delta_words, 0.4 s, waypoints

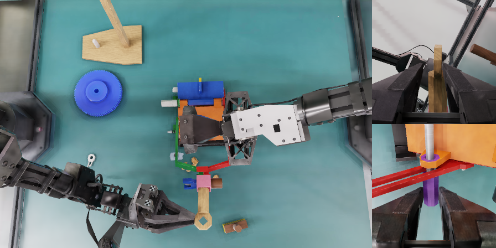R 86 740 155, 5 98 17, -3 -17 99, 14. L -25 663 -42, 97 -11 -21, 2 91 -41, 18. Camera 792, -4 97 22, 100 5 0

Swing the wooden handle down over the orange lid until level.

R right 0 close 14 L left 12 up 18 away 15 tipnear 1 ccw 4 tipleft 1 open 41
